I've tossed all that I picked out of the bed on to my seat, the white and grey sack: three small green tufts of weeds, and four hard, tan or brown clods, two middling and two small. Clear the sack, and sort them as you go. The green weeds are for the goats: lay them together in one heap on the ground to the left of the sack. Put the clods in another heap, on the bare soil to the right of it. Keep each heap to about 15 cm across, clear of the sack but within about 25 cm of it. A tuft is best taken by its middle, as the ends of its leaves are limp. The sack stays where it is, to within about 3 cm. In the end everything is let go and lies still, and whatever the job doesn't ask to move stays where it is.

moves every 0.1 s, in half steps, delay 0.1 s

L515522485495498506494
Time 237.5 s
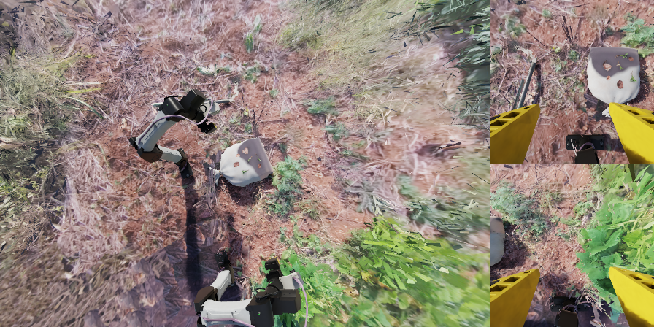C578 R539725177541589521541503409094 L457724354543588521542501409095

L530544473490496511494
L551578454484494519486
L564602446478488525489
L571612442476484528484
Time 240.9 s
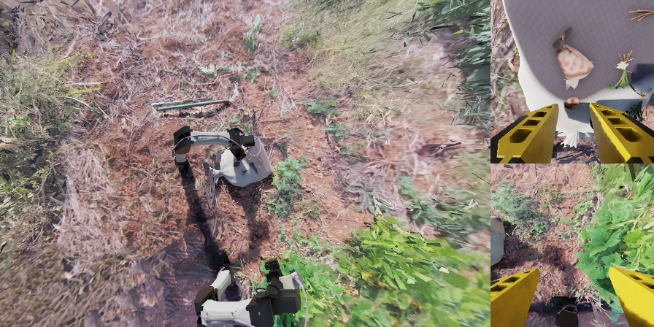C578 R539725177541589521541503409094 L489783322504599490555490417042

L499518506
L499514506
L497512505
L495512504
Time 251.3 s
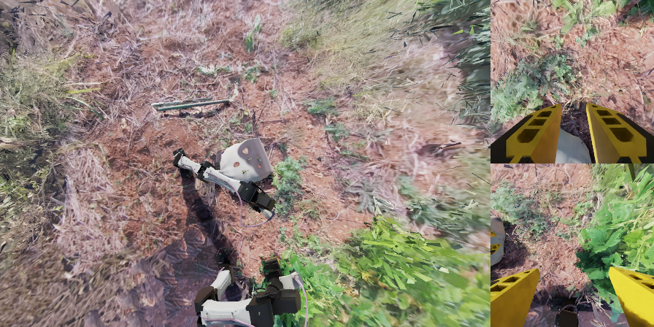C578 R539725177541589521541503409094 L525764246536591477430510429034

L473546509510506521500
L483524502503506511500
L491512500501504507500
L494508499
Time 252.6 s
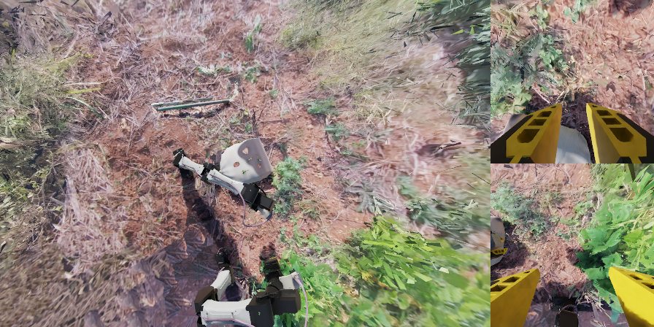C578 R539725177541589521541503409094 L520772247524595481426505433034

hold
hold
hold
L491492534505508503523
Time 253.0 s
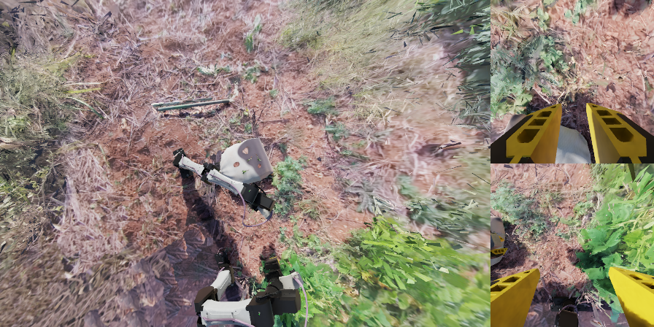C578 R539725177541589521541503409094 L521772247524595480426505433034

L483480568509516505523
L469468617512530506512
L466432652511538501500
L471402663507546490500
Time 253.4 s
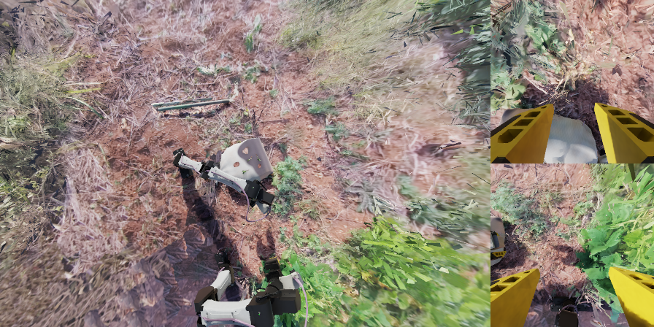C578 R539725177541589521541503409094 L516778258512598486421501438056

L471406661507552490500
L456438658513558498500
L447466655515560506500
L436482658517562511500
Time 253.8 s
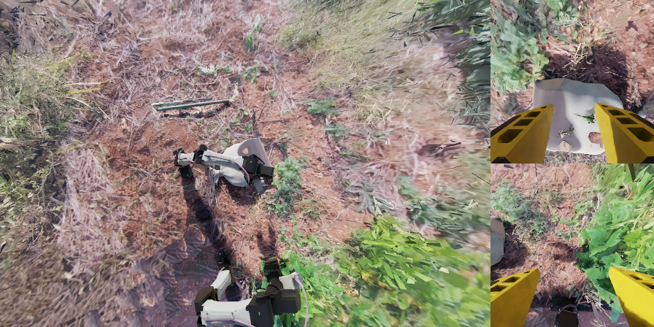C578 R539725177541589521541503409094 L513767289512599489410506457056

L434480662518562509500
L436480663519562507500
L436484663520560506500
L441498634519556507500
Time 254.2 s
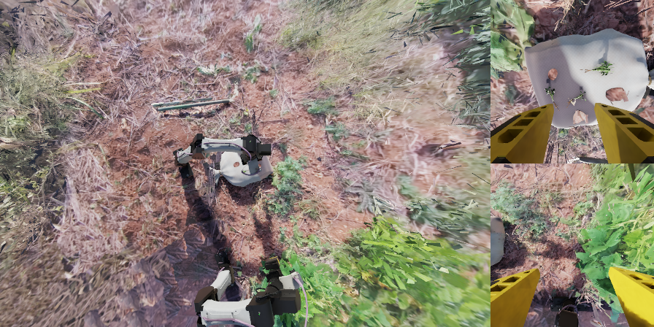C578 R539725177541589521541503409094 L507769312504600493403502477056

L448510608517550507500
L466504561512538502500
L480490526508526497500
L490474506505516494500
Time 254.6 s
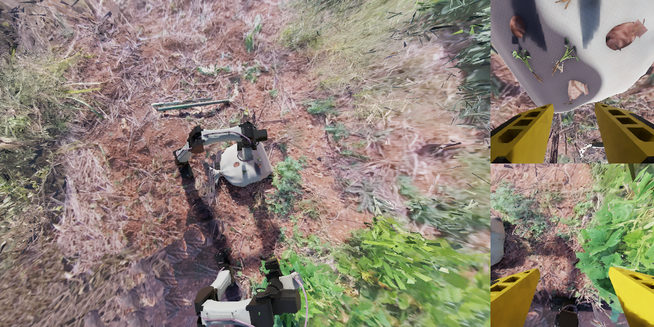C578 R539725177541589521541503409094 L501774330498600499400498497056

L490468502505510496500
L486470502505506496500
L484470501504504497500
L485472499
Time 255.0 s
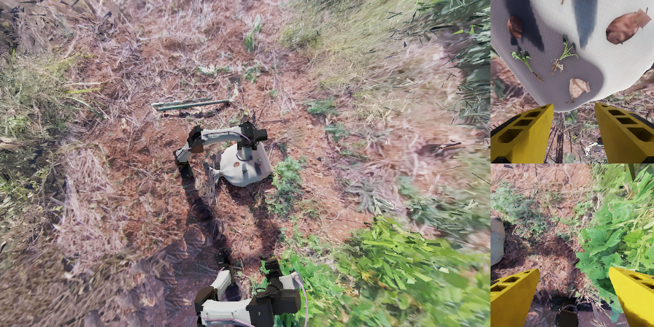C578 R539725177541589521541503409094 L501773330499600500400499500056

L488484498
L489498499
L492508498
L495508497
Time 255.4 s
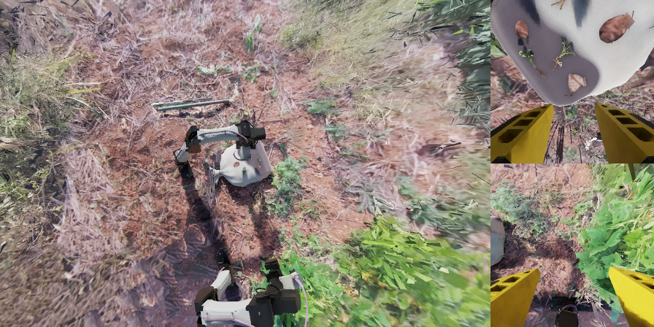C578 R539725177541589521541503409094 L500769331501600501400501501056

L496508498
L499508497
L499508497
L501506498
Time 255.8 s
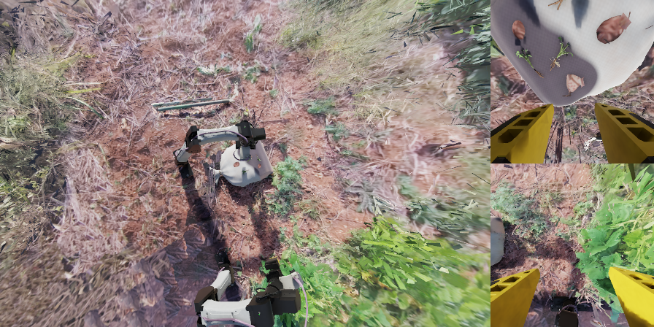C578 R539725177541589521541503409094 L500769330501600501400501501056

L501506498
L502504501
L502504501
L502504501
L502504501
L502504501
L502504501
L502504501
hold
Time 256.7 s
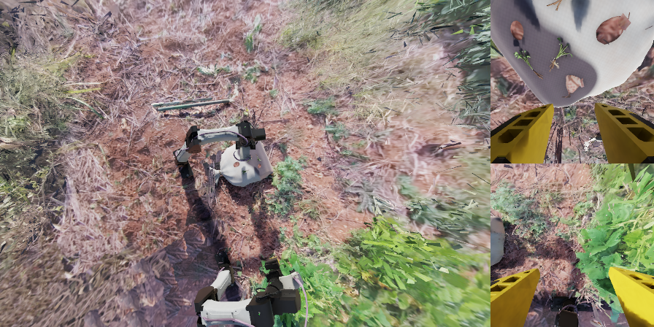C578 R539725177541589521541503409094 L499770330500600501400500501056

hold
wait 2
L502524496
L502548492499502497500
L503566490
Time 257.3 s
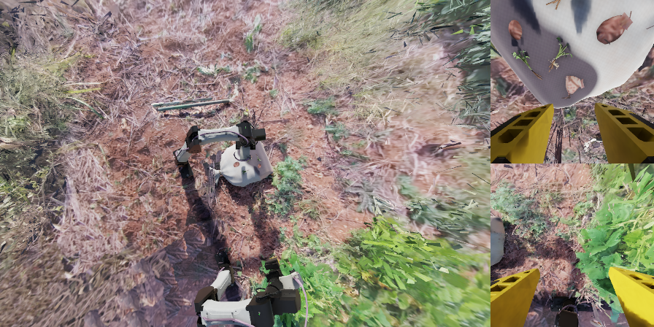C578 R539725177541589521541503409094 L499774330498600500400498501056

L508560489500502491500
L520538492500500487500
L521526495501500485500
L522512498501500485500
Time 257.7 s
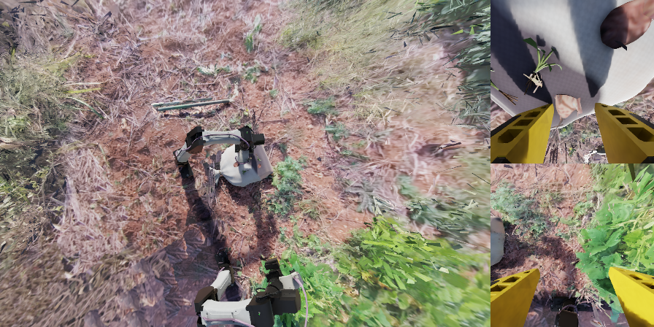C578 R539725177541589521541503409094 L498784329496600500400496502056

L517510498499500488500
L513500498499500488500
L513498498498500490500
L513498498498500490500
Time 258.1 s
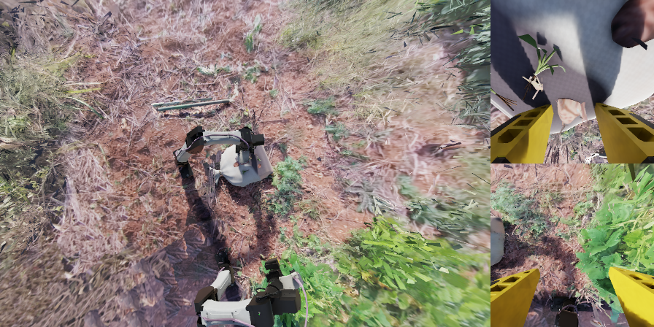C578 R539725177541589521541503409094 L498785329497600500400497502056

L513498498500500491500
L513498498500500491500
L513498498500500491500
L513498498500500491500
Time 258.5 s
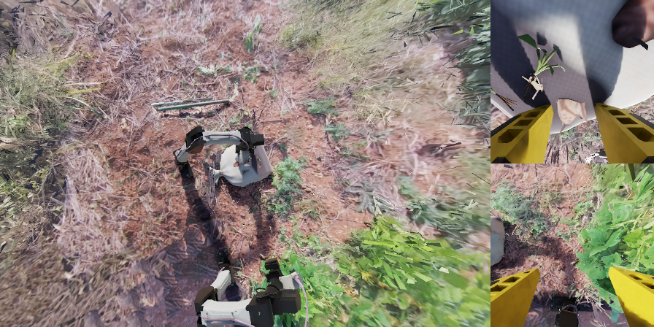C578 R539725177541589521541503409094 L498785329498600500400498502056

L513498498499500493500
L511496497499500493500
L509496496
L508496497
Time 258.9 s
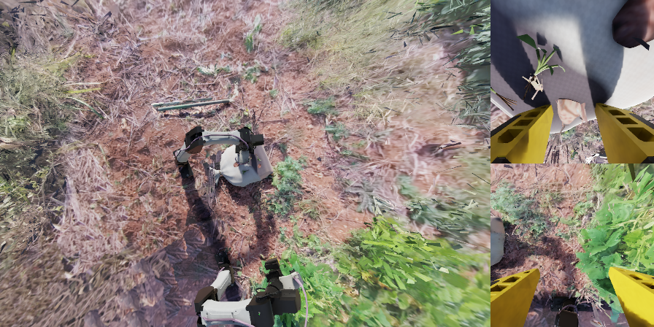C578 R539725177541589521541503409094 L498785329499600501400499502056

L508496497
L508498497
L506498497
L506498497
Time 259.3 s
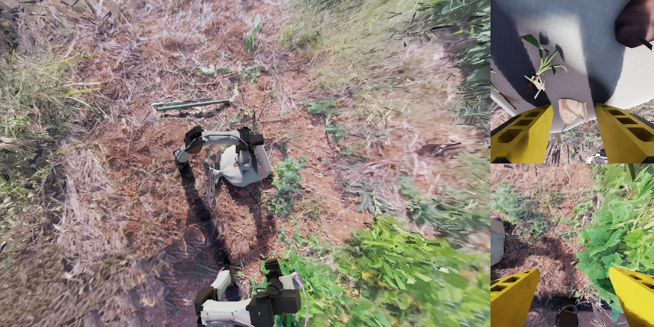C578 R539725177541589521541503409094 L499785329500600501400500502056

L504498497
L491498500
L488500501499498506500
L488500501499498506500
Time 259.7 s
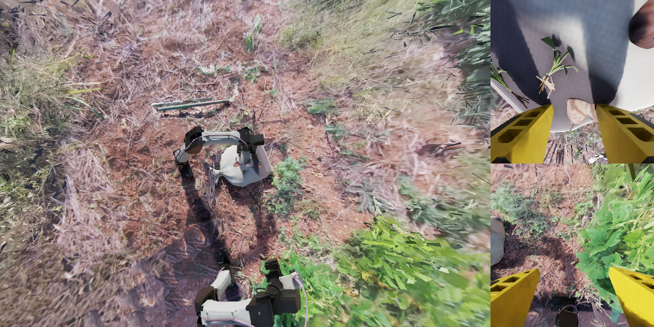C578 R539725177541589521541503409094 L501785329504600500400504502056

L488498501499498506500
L488498501499500506500
L488500501499500506500
L490500502
L494500503
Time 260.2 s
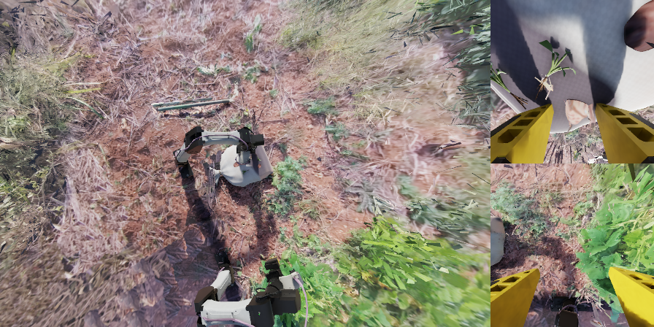C578 R539725177541589521541503409094 L500785328502600499400502502056

L498500504
L498502504
L500504504
L500504504
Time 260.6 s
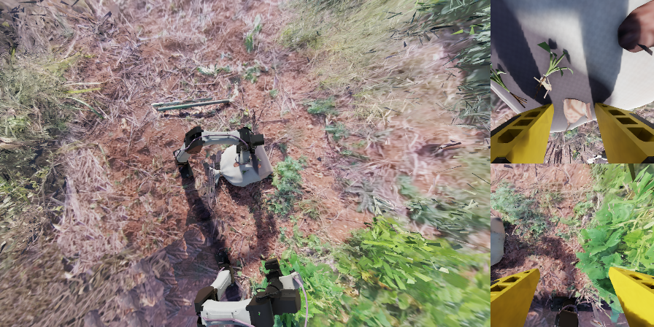C578 R539725177541589521541503409094 L500784328502600499400502502056

L500504504
L500504504502500501460
L501504503502500501460
L501504503502500501462
L501502503502500501472
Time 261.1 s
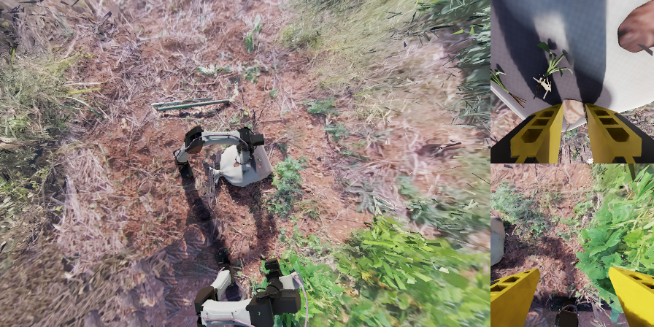C578 R539725177541589521541503409094 L500785328501600499400501502029

L500502504502500501472
L501502503503500499472
L499464502499490497490
L499426502495480497490
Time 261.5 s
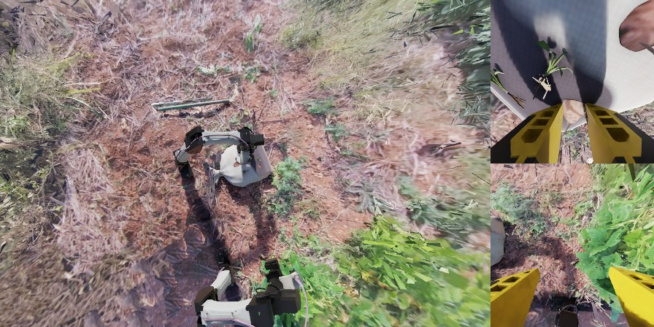C578 R539725177541589521541503409094 L500785328501600500400501502029

L501376485489466494490
L499344463486458493490
L493382404479450496490
L490430355477448501490
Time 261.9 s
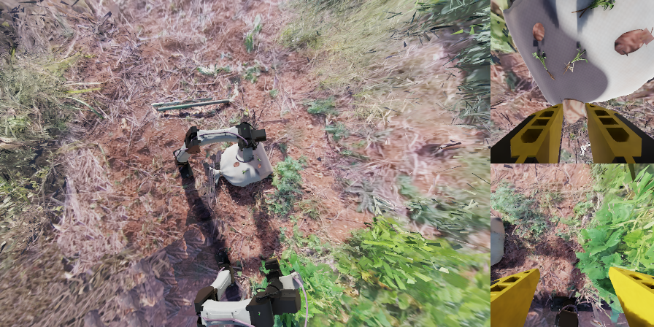C578 R539725177541589521541503409094 L504767328509600499401509488029

L491480310473448504490
L503488299474444498490
L515490311475438492490
L527492322476434490490
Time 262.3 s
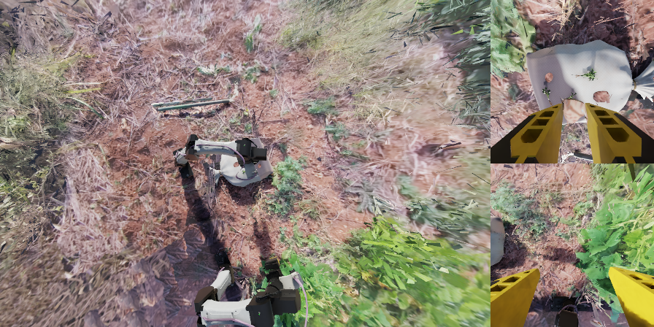C578 R539725177541589521541503409094 L504763300508599493405506468029

L535500324475432487490
L543508322475434487490
L541540330475434487490
L542564341477434488490
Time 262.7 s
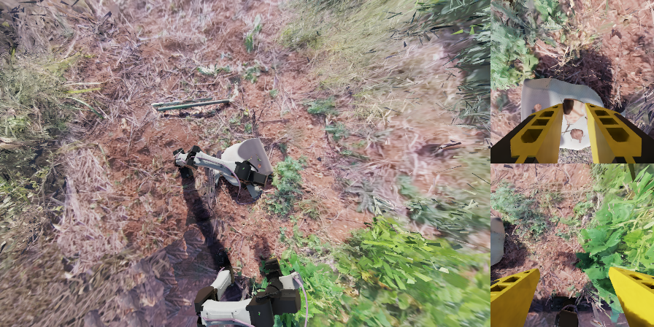C578 R539725177541589521541503409094 L507766268515598488419505442029

L538604380478434486490
L537636411478434486490
L536636449481442485490
L544610462482448479490
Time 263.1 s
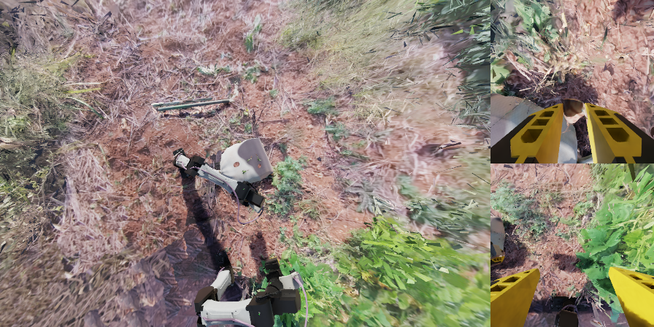C578 R539725177541589521541503409094 L506784254516598487435501424029

L551552470482464475490
L545512474485478477490
L537488476488488480490
L525486482492494485490
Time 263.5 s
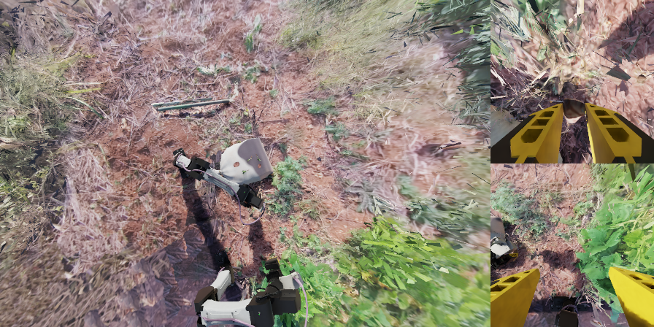C578 R539725177541589521541503409094 L510795252524596486450500414029

L515490485494496490490
L511492488496498491490
L506494492497498494490
L503494495
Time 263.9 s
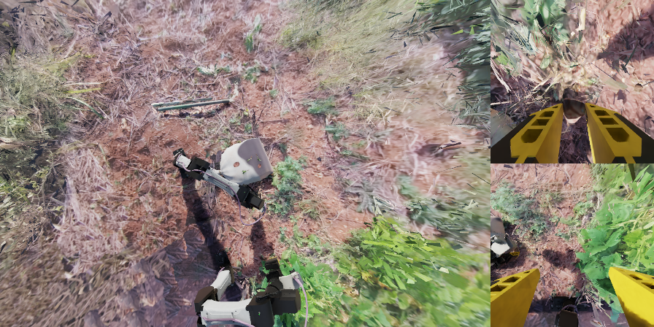C578 R539725177541589521541503409094 L512795250527595484451500413029

L501492498
L503490499
L500490500
L500490500
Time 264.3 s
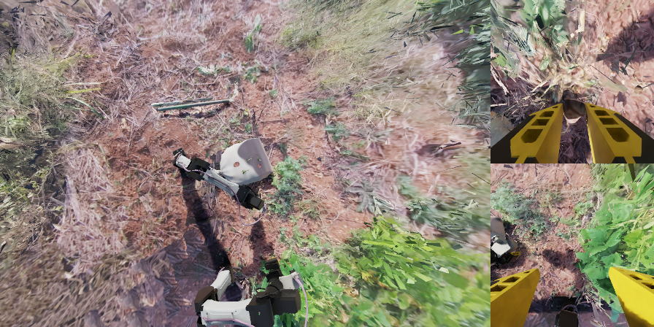C578 R539725177541589521541503409094 L512795250528595484451500413029

L500490500
L500490500
L500490500
L500492500
L500492500
L500492500
L499496502
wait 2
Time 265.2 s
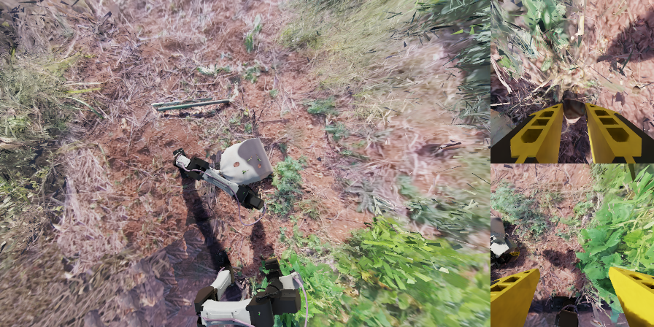C578 R539725177541589521541503409094 L512794250529594484451500413029

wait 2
L499526502
L500548500
L500562500
L506566497
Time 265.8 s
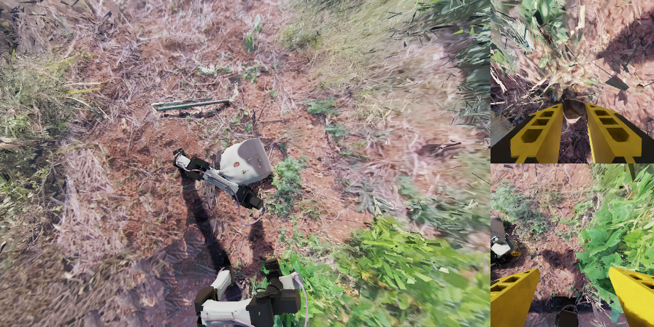C578 R539725177541589521541503409094 L511797251528595484451500413029

L510564494
L510562494
L506564497
L503566499
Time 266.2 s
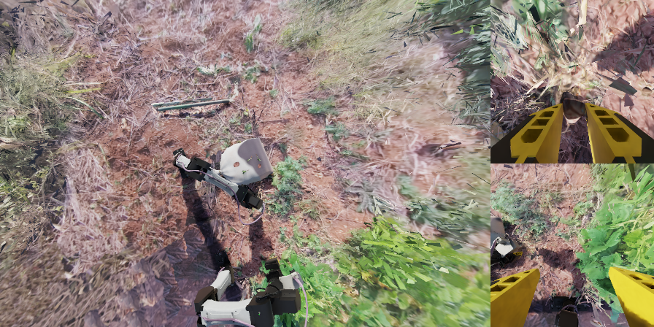C578 R539725177541589521541503409094 L512800250531594483451500413029

L500560500
L500552500
L500546500
L497546501504502505490
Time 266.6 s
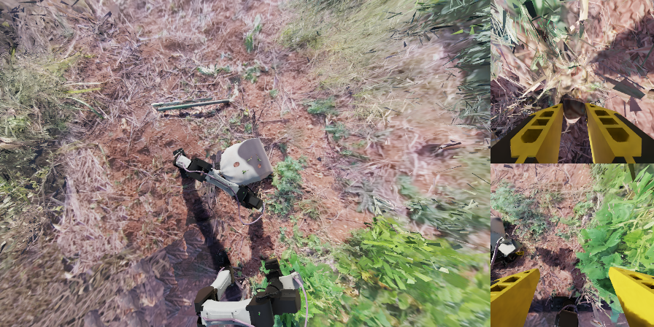C578 R539725177541589521541503409094 L512802250531593483451500413029

L497546501503502506490
L497546501503500506490
L496540503503500506490
L499522502
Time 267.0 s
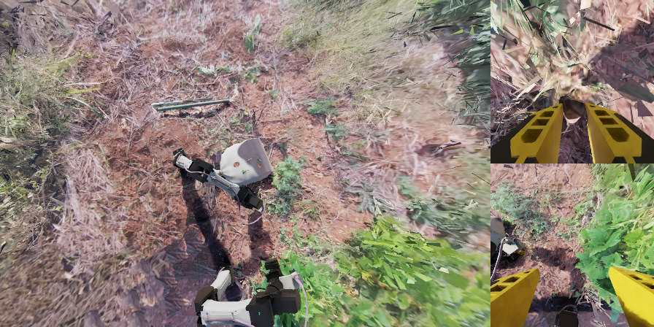C578 R539725177541589521541503409094 L512807250528595484451500413029

L503504499
L503504499
L503504499
L503502499
L503502499
L503502499
L503504499500500500516
L503504499500500500516
L501502498500500500514
